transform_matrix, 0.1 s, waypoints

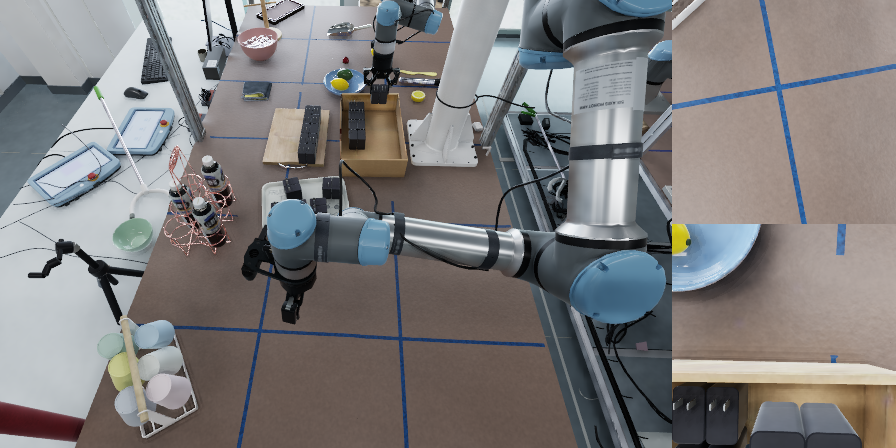R 248 -158 131, 0 1 -100, -100 -1 0, 65. L 468 798 255, 4 -3 -100, -20 -98 2, 88. Camera 373 1117 1008, 2 -57 -82, -100 -4 0
right matrix: 0.010 -1.000 -0.001 0.248 -1.000 -0.010 0.007 -0.158 -0.007 0.001 -1.000 0.131; gripper: 0.065
left matrix: 0.978 -0.204 0.040 0.468 -0.203 -0.979 -0.032 0.798 0.046 0.024 -0.999 0.255; gripper: 0.088

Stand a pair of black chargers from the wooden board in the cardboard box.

right matrix: 0.009 -1.000 -0.002 0.249 -1.000 -0.009 0.005 -0.158 -0.005 0.002 -1.000 0.099; gripper: 0.025
